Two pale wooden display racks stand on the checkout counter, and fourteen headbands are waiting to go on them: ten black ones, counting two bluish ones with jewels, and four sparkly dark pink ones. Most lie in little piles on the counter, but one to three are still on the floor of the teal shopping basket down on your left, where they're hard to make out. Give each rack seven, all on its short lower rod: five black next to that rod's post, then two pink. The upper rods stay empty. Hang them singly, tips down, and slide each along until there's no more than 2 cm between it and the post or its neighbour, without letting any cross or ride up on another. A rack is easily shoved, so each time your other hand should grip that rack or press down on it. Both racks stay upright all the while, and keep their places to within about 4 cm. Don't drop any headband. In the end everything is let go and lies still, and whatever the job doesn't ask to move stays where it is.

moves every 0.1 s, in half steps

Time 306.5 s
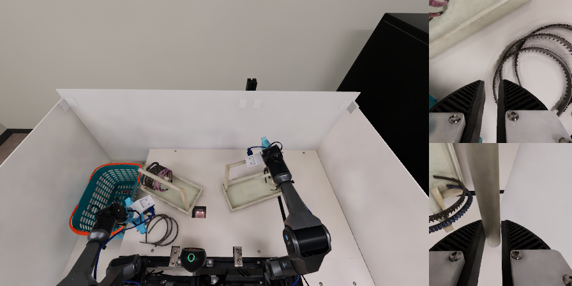C550 R567675378528577557473449582017 L427720319521593529559511420015

L484520498
L486520498
L488518497
L495514496
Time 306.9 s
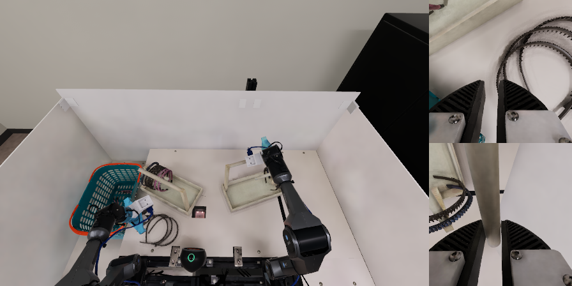C550 R567675378528577557473449582017 L425722320520594529559512420015

L499510497
L500510496
L500510496
L500510496
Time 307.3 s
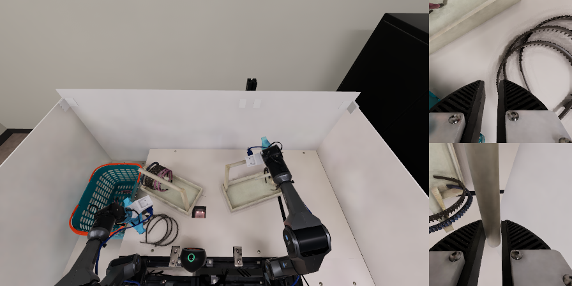C550 R567675378528577557473449582017 L425722319520594528559512420015

L501508498
L501506498
hold
hold
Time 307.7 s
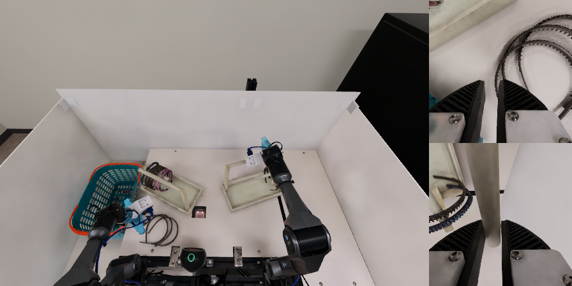C550 R567675378528577557473449582017 L425723319520594528559511420015

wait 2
L499520502502496501500
L499540502503494499500
L499544502503494499500
L498538504
